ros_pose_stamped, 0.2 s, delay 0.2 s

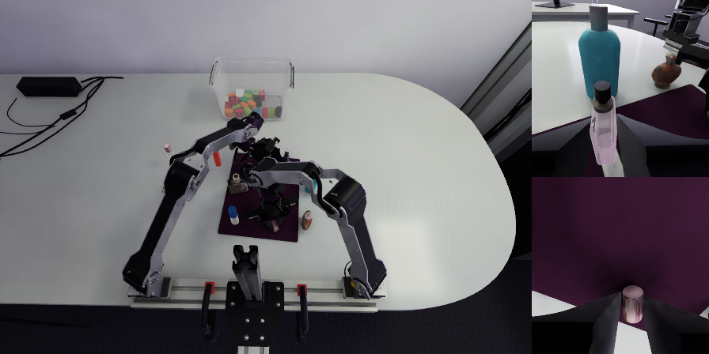R 196 -51 17, -25 -9 -96, 34 -94 0, 19. L 373 -89 55, -36 -79 -50, -90 43 -2, 20. Camera -135 -35 884, 50 1 -86, 0 -100 -1
right_pose: {position: {x: 0.1957, y: -0.0513, z: 0.0167}, orientation: {x: 0.977, y: 0.169, z: -0.131, w: 0.022}}
right_gripper: {position: 0.0185}
left_pose: {position: {x: 0.3726, y: -0.0887, z: 0.0547}, orientation: {x: 0.460, y: -0.734, z: 0.273, w: 0.419}}
left_gripper: {position: 0.0204}

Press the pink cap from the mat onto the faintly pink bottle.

right_pose: {position: {x: 0.2161, y: -0.0556, z: 0.0510}, orientation: {x: 0.987, y: 0.153, z: -0.038, w: 0.020}}
right_gripper: {position: 0.0000}
left_pose: {position: {x: 0.3729, y: -0.0889, z: 0.0546}, orientation: {x: 0.460, y: -0.734, z: 0.274, w: 0.418}}
left_gripper: {position: 0.0000}
